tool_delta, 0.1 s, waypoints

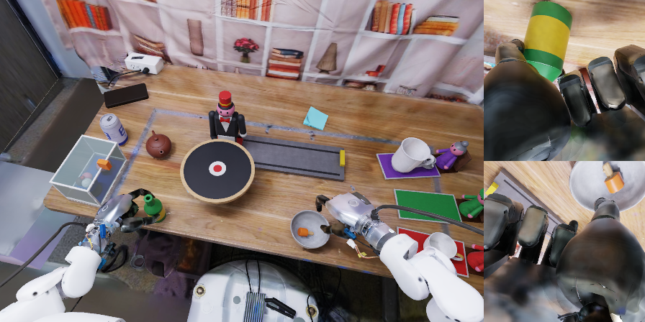R 216 763 314, -46 88 13, 8 19 -98, 36, tips 42 -144 239, 43 -189 239, 36 -145 142, 59 -145 137, 72 -151 118. L -263 828 371, 60 75 27, -41 -1 91, 49, tips -47 145 226, -48 207 224, -21 160 127, 2 159 126, 18 171 111. Camera 884, 0 84 55, 100 0 0

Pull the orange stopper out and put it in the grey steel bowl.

R525507491507514473502t500500500i500500500 L507502499500504499453t500500500i500500500
